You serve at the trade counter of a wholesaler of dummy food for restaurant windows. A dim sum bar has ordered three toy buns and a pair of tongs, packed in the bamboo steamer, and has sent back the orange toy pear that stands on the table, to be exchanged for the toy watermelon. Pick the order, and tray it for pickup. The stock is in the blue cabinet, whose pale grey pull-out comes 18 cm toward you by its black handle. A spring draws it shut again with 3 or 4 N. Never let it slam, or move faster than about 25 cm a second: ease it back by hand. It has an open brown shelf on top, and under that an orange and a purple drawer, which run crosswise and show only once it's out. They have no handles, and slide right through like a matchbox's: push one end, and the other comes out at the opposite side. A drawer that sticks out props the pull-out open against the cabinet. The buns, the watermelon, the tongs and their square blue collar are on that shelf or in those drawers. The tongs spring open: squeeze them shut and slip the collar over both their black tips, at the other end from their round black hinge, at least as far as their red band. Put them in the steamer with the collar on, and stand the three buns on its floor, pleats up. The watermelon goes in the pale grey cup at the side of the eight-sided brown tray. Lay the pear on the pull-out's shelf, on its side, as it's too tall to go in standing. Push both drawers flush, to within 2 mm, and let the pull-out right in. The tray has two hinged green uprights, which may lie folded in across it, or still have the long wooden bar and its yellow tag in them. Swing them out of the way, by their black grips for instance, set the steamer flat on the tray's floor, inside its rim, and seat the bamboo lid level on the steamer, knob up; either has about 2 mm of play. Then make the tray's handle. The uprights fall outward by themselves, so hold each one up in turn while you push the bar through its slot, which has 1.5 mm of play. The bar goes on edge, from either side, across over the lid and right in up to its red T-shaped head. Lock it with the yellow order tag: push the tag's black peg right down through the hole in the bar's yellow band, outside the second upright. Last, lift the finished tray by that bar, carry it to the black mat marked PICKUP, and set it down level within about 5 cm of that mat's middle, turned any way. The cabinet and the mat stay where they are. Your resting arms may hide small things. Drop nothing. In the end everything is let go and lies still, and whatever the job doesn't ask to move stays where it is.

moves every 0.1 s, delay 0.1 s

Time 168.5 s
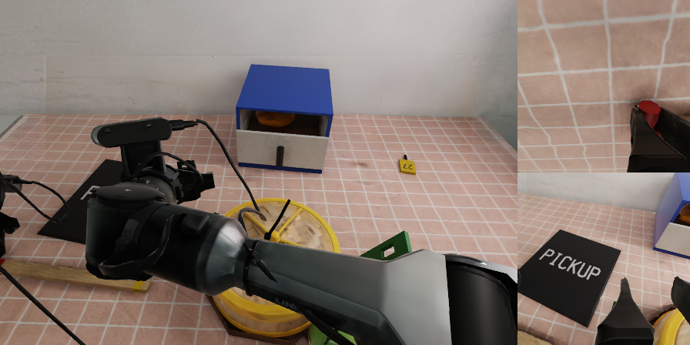C542 R467583342489551585599495516046 L382623333495598483599502487020

R489504505506504505500 L500493499
R497500500503502501500 L500484499
R499497499 L500483499
R499497498 L500478500502500501490
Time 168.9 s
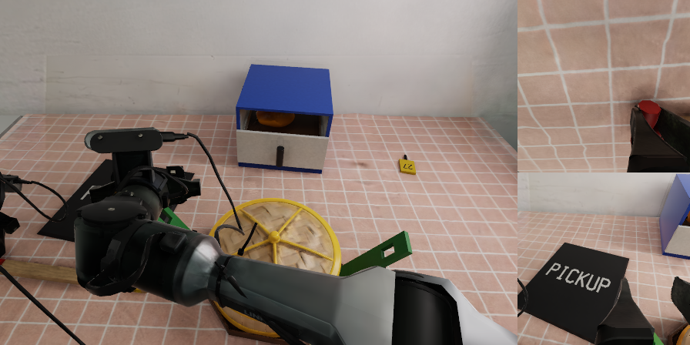C542 R463585345489546588599501512046 L382623333495598483599502487020

R500499498 L500473499503500502490
R500500498 L501470499504500502490
R500500498 L501469499504501502490
L501471498504501502490
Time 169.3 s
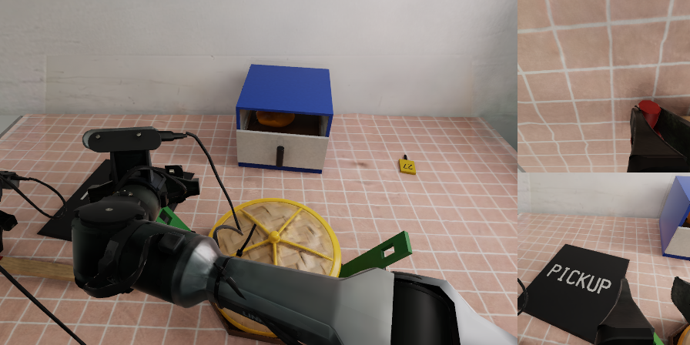C542 R463584345489545589599501512046 L382620333494599484599504487020

L501473498504501502490
L501474498504500502490
L501474499504500502490
L501475500504501502490
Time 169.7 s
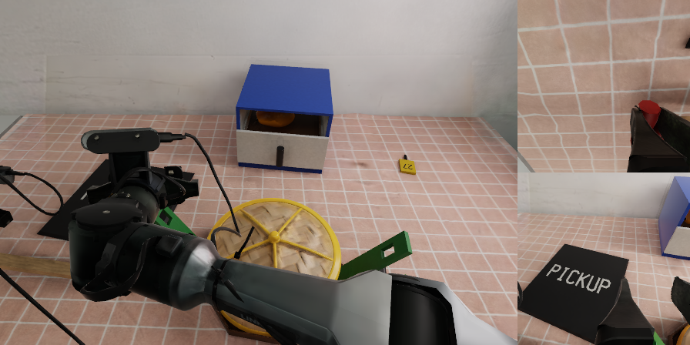C542 R463584345490545589599500511046 L382617333493599487599505488020

L501478500503501501490
L501480500
L501482500
L501482500
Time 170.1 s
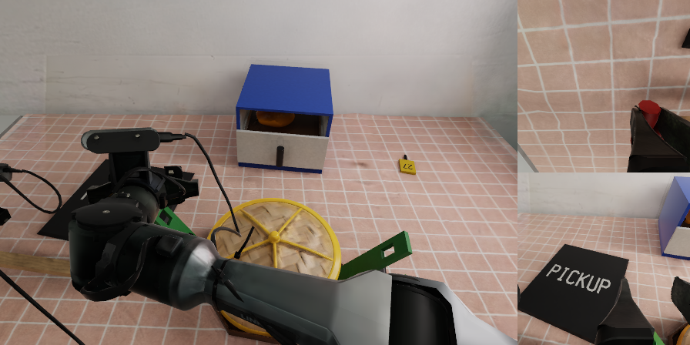C542 R463584345490545589599501511046 L382616333492599488599506488020

L501482500
L501482500
L501484500
L501489500
L501495499
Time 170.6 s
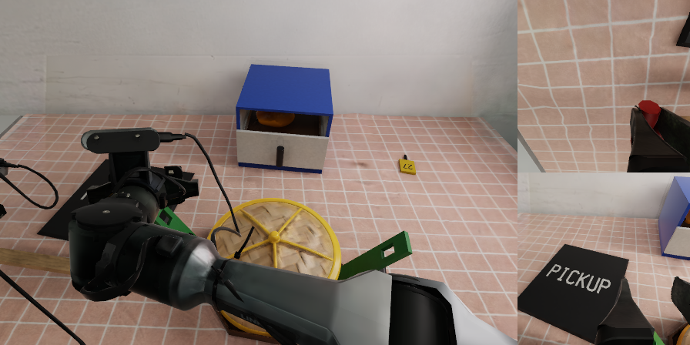C542 R463584345490545589599501511046 L381612333491599489599507487020

L501499499
L500500500
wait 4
R501515499
R502530499
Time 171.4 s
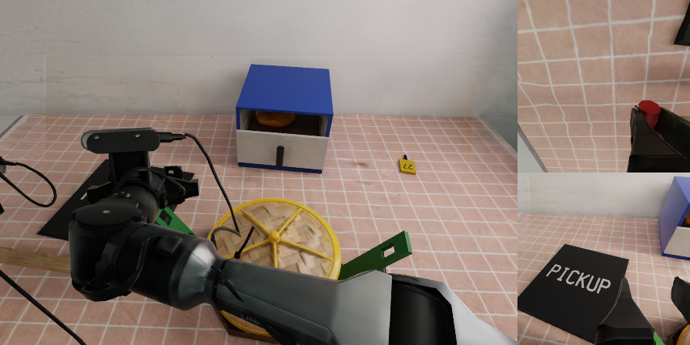C542 R463585345490545589599500511046 L381611333491599489599507487020

R502528499
R510513496
R520499495
R531495493
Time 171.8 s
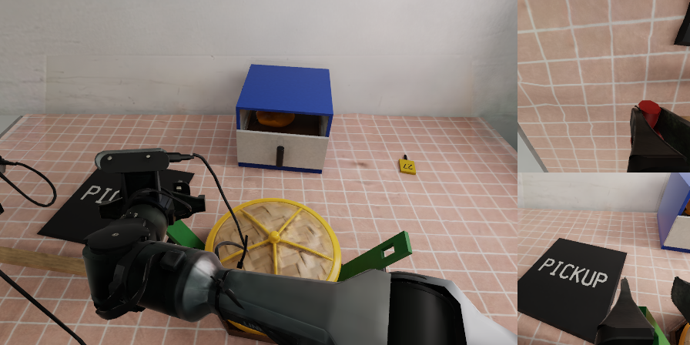C542 R465591344490544589599501511046 L381611333491599489599507487020

R537494493
R539497492 L506489497505498503490
R540500492 L512477494511495506490
R532504494 L514472494516493508490
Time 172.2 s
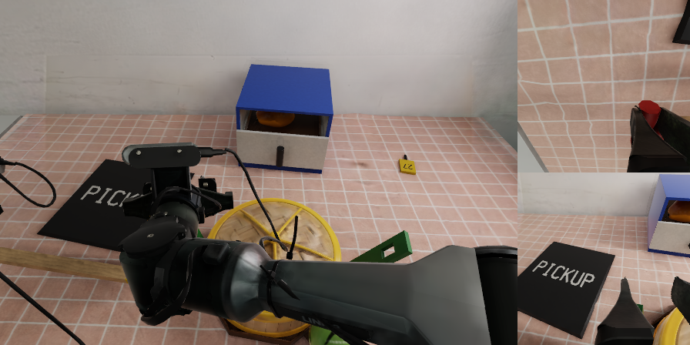C542 R476586341489543590599502511046 L382609331491599491599508488020

R523507496 L514472499519492509490
R513508498 L513477504521493509490
R507509499498500498500 L512480506521493509490
R504509500498500498500 L511483509522494508490
